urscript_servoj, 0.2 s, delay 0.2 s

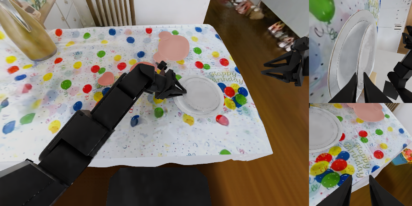R joints -18 46 -6 -81 -39 74 43, 552 -361 127, 52 57 -63, 84 -45 29, 29. L joints 26 -8 -38 91 86 33 -63, 507 -81 53, -2 -88 -48, 0 -48 88, 10. Torso joints 100. Base. Camera 215 25 473, 50 0 -86, 0 -100 0
servoj([-0.3215, 0.8037, -0.1110, -1.4216, -0.6777, 1.2870, 0.7505]) # right
rq_move(182) # right
servoj([0.4487, -0.1392, -0.6581, 1.5956, 1.5014, 0.5752, -1.1048]) # left
rq_move(229) # left
set_torso([0.100])
set_base([0.000, 0.000, 0.0000])

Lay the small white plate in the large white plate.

rq_move(179) # right
servoj([0.4723, -0.1416, -0.6871, 1.6128, 1.4669, 0.6533, -1.1080]) # left
set_base([0.000, 0.000, 0.0002])
